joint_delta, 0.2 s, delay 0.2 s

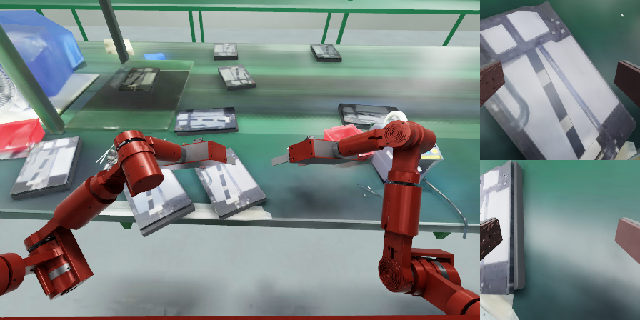R joints 141 -97 -83 -84 20 102 -4, 586 -150 83, 48 49 -73, 32 -87 -37, 94. L joints -127 -95 146 -104 -11 87 -60, 578 63 87, 54 -42 -73, -21 -91 37, 94. Torso joints 528. Base. Head 0 45. Camera 108 0 569, 71 -1 -71, 0 -100 0

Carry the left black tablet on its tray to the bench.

B518508502 E500499
